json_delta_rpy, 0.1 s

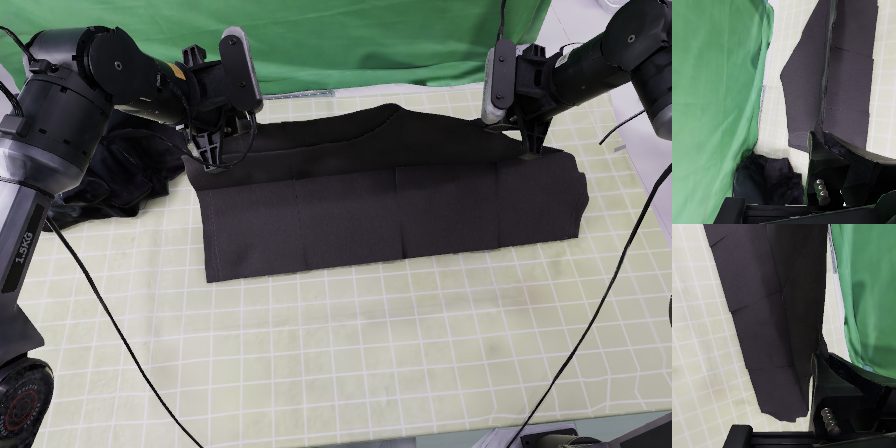R 443 -249 206, 32 26 -91, 94 -21 27, 9. L 442 104 240, 38 -35 -85, -92 -11 -37, 9. Camera 88 7 675, 42 -4 -91, -9 -100 0

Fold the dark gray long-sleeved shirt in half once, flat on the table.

{"right": {"position": {"x": 6.7, "y": 0.5, "z": -6.7}, "rotation": {"roll": -0.4, "pitch": 0.2, "yaw": -0.7}, "grip": 0.04}, "left": {"position": {"x": 7.1, "y": 0.4, "z": -6.7}, "rotation": {"roll": 0.0, "pitch": 0.1, "yaw": 0.1}, "grip": 0.04}}
